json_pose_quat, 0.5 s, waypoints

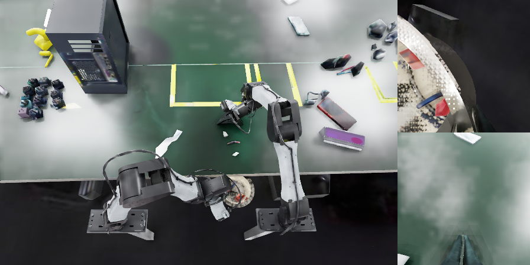R 407 -85 12, -30 83 -47, 95 32 -4, 0. L 108 -86 -59, 15 -49 -86, -31 80 -51, 13. Camera -124 27 939, 46 -2 -89, -1 -100 1
{"right": {"position": [0.407, -0.085, 0.012], "rotation": [0.429, -0.508, -0.688, -0.289], "gripper": 0.000}, "left": {"position": [0.108, -0.086, -0.059], "rotation": [0.030, -0.173, 0.948, -0.266], "gripper": 0.013}}

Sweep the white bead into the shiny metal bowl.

{"right": {"position": [0.357, -0.094, 0.002], "rotation": [0.439, -0.512, -0.677, -0.294]}, "left": {"position": [0.110, -0.084, -0.055], "rotation": [0.033, -0.173, 0.946, -0.271], "gripper": 0.000}}
